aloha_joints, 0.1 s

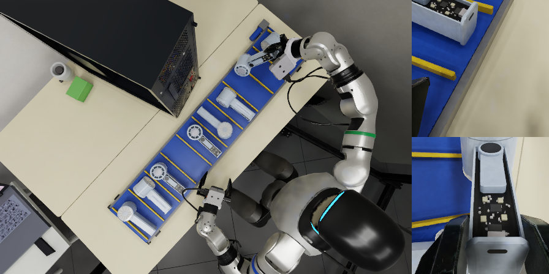R joints -75 -74 56 44 7 -22 67, 389 -280 177, 51 19 -84, 84 11 53, 29. L joints 4 48 4 -24 -24 23 -57, 227 123 68, 39 -78 -49, -90 -44 -1, 82. Camera 329 79 867, 4 -4 -100, -73 -69 0
[0.077, 0.841, 0.065, -0.424, -0.427, 0.399, -1.003, 1.00, -1.307, -1.298, 0.977, 0.771, 0.126, -0.377, 1.164, 0.36]

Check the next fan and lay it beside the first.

[0.077, 0.841, 0.065, -0.424, -0.427, 0.399, -1.003, 1.00, -1.302, -1.258, 0.948, 0.930, 0.220, -0.334, 1.236, 0.20]
